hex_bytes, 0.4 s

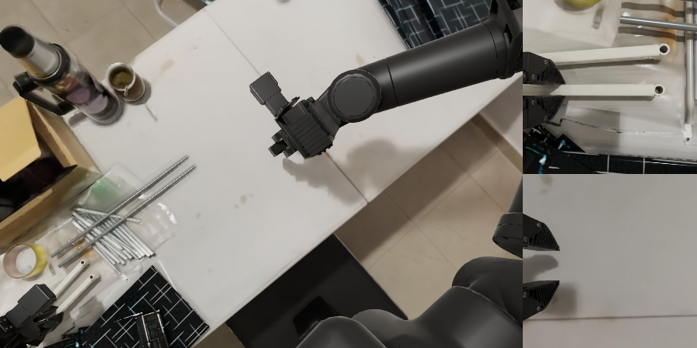R 57 759 208, -10 98 14, 79 -1 62, 36. L -505 834 -207, 0 100 1, 73 1 -68, 14. Camera 872, 0 99 17, 100 0 0

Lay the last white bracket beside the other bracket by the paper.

800800800800800800AA07FE80380E808807804C68
